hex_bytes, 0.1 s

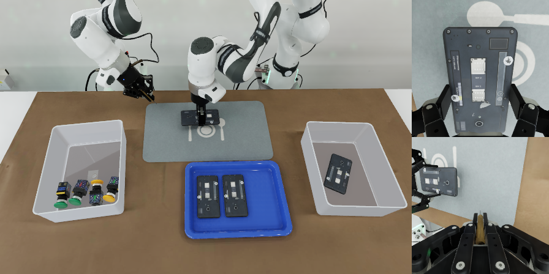R -198 738 712, 47 88 5, -88 47 -9, 11. L -7 817 683, -2 100 3, 8 3 -100, 75. Camera 853, 2 81 58, 100 -2 0

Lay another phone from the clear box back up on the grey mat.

800800800800800800FFE8008008008008008009A1
